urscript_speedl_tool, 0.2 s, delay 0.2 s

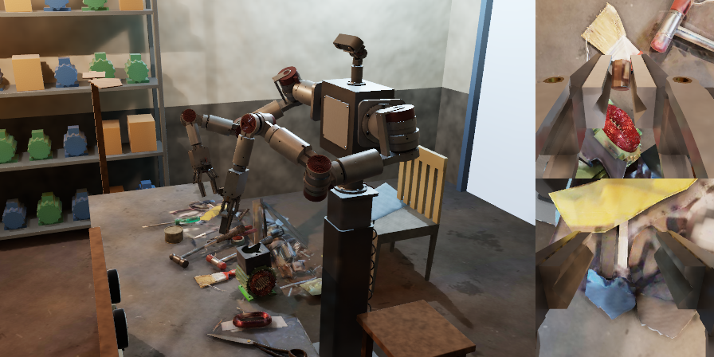R -254 839 2110, 26 91 -34, -80 0 -60, 46. L -138 722 1513, -24 97 -7, 33 15 93, 13. Camera 899, 0 34 94, 100 0 0

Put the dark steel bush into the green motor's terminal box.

speedl(in_tool([0.000, 0.000, 0.000, 0.00, 0.00, 0.00]), a=5) # right
rq_move(112) # right
speedl(in_tool([-0.177, -0.065, -0.072, -0.27, -0.16, 0.18]), a=5) # left
rq_move(255) # left
